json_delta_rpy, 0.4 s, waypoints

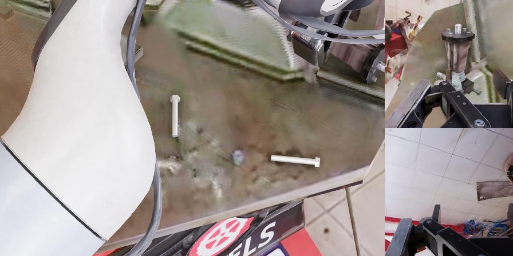R 351 -437 -99, 49 1 -87, 0 100 1, 88. L 654 272 72, 24 10 -97, -97 10 -23, 58. Camera 13 55 810, 50 31 -81, 53 -85 1

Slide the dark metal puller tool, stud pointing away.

{"left": {"position": {"x": 15.5, "y": -2.2, "z": 4.0}, "rotation": {"roll": 2.9, "pitch": -3.0, "yaw": -1.4}}}
